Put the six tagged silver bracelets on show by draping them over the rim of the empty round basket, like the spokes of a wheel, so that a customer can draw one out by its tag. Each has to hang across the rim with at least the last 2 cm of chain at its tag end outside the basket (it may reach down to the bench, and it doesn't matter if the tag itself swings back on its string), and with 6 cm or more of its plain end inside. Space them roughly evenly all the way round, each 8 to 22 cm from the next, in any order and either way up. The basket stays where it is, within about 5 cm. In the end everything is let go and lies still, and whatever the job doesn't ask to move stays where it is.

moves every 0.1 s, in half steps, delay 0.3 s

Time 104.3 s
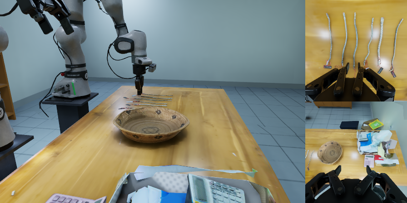C518 R445503390543590491483498401089e301450428 L480589569500600500484500401036e418427568

L510498494
L507500496
hold
hold
hold
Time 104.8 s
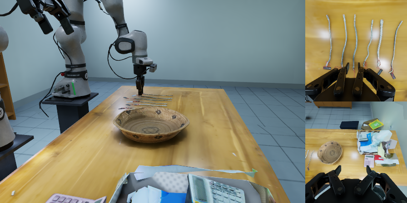C518 R445503390543590491483498401089e301450428 L482589568501600500485500401036e419428568

hold
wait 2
L500504503501500502493
L500508506501500502493
L501514507501500502495
L502518509
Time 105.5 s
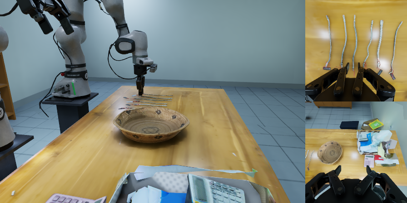C518 R445503390543590491483498401089e301450428 L482589567501600500485500401034e420428568

L502520509
L502520509
L502518509
L501516507
L501514507
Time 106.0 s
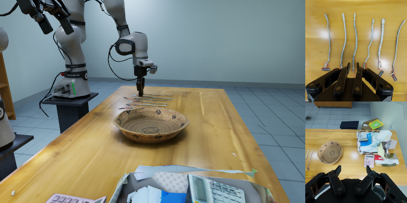C518 R445503390543590491483498401089e301450428 L482592568500600500485500401028e422429568

L502512506
L502512506
L502512506
L501512507
L500512506
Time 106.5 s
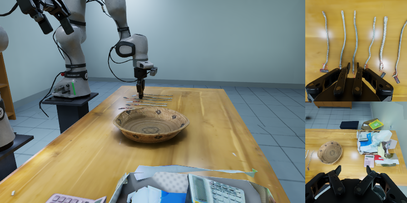C518 R445503390543590491483498401089e301450428 L482594568500600500485500401028e425431568

L500512506
L500510506
L501510504
L501510504
L501512504
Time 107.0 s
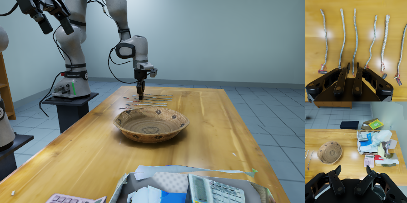C518 R445503390543590491483498401089e301450428 L482596568500600501485500401028e427432568

L501514504
L500500500
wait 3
L500500500500500500472
L500500500500500500472
L500500500500500500475
L498502501500500500485
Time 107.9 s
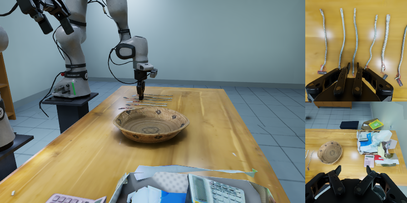C518 R445503390543590491483498401089e301450428 L482597568500600501485501401025e428432568

L498500501500500500494
hold
hold
hold
hold
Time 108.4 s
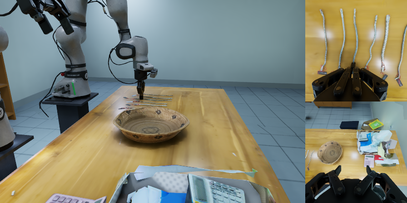C518 R445503390543590491483498401089e301450428 L482597568500600501485501401005e427431568

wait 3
L499472498
L499444498500500497496
L499396498499500493496
L493354498499500493496
L486324499499500493496
L477358498
L473354499498500494496
L469354501
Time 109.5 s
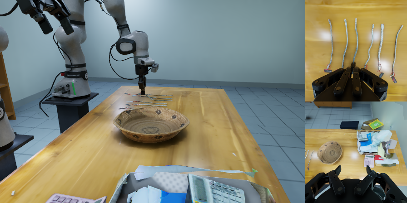C518 R445503390543590491483498401089e301450428 L486584568504600500485501401005e415427568

L472342501
L476328500
L480320501
L481366503
L483416504
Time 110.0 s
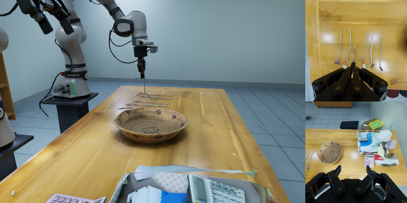C518 R445503390543590491483498401089e301450428 L485559568506600499486500401005e388422570

L483462504
L484488503
L485496505502502506496
L490494504
L495492504
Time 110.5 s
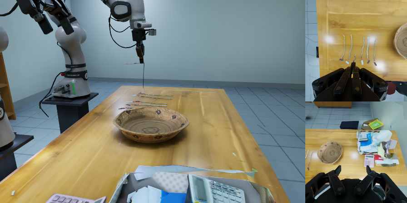C518 R445503390543590491483498401089e301450428 L484542567508600498485500401005e371424571

L501490504
L501492504
L503494503
hold
hold
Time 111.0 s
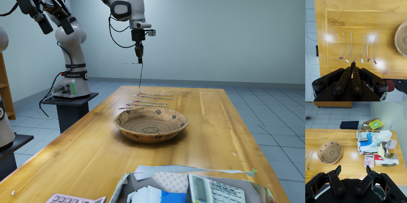C518 R445503390543590491483498401089e301450428 L482542568506600499485500401005e370424571

hold
hold
hold
hold
hold
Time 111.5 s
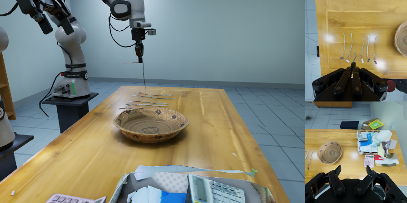C518 R445503390543590491483498401089e301450428 L482541568506600499485500401005e370424571

hold
hold
hold
hold
L503496473500504500496
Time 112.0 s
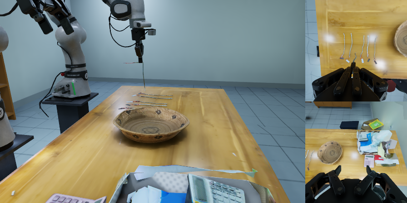C518 R445503390543590491483498401089e301450428 L482541568506600499484500401005e370424571

L504492444500508500496
L507486417500510500496
L509482397498512501496
L509482389496510501496
L508488414496504501496
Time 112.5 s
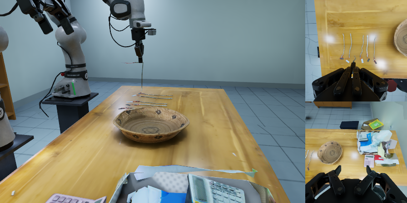C518 R445503390543590491483498401089e301450428 L483541564506600501480502402005e370424570

L508490414494504502496
L508490411494504502496
L509488397494506502496
L508492414494504502496
L507492410495504504496
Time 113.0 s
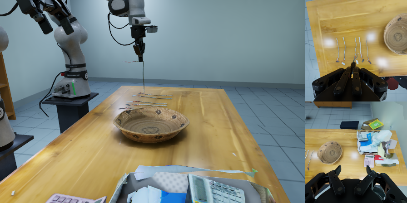C518 R445503390543590491483498401089e301450428 L484537549507600501472503404005e371424570

L508492406495504504496
L509490394495506504496
L508492411495504504496
L508492411495504504496
L510492407494504505496
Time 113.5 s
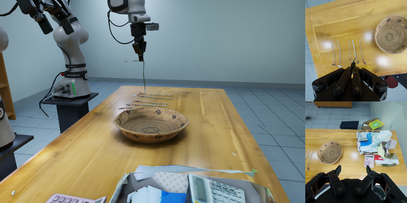C518 R445503390543590491483498401089e301450428 L485535534507600501465503407005e375423569

L509490394494506505496
L506494413494504505496
L507496410495504504496
L508496406495504504496
L509496394495506504496
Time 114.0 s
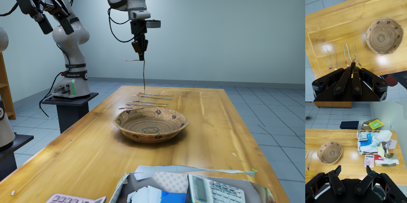C518 R445503390543590491483498401089e301450428 L487532520507600500457503410005e380422567

L506498413495504504496
L507500410495504504496
L510502407497504505496
L509502397497506505496
L508504414
